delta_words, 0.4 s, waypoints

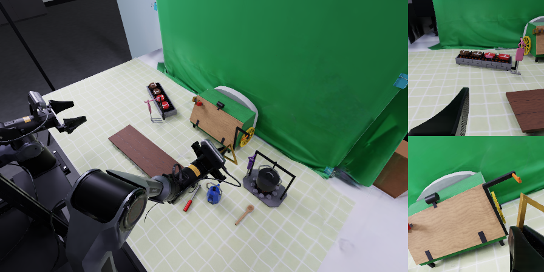R 62 563 429, 65 21 73, 62 42 -67, 5. L -461 531 583, 71 19 67, 68 3 -73, 100. Camera 698, 0 75 66, 100 0 0

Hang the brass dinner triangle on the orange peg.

R right 14 up 15 away 3 tipaway 7 cw 3 tipright 2 close 5 L right 0
